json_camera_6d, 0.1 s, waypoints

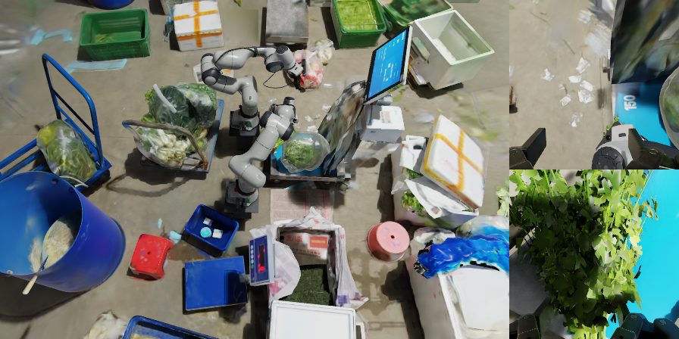R 215 -246 2599, -9 75 66, 77 48 -43, 70. L 311 -579 2270, 43 40 81, -4 90 -43, 88. Camera 2413, 1 -45 -89
{"right": {"position": [0.215, -0.246, 2.599], "rotation": [0.636, -0.467, 0.614, 0.766, 0.475, -0.432], "gripper": 0.070}, "left": {"position": [0.311, -0.579, 2.270], "rotation": [0.903, -0.148, -0.403, -0.043, 0.903, -0.428], "gripper": 0.088}}

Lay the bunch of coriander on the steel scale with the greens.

{"right": {"position": [0.205, -0.281, 2.518], "rotation": [0.667, -0.562, 0.489, 0.744, 0.534, -0.402], "gripper": 0.070}, "left": {"position": [0.311, -0.579, 2.270], "rotation": [0.903, -0.148, -0.403, -0.043, 0.903, -0.428], "gripper": 0.088}}
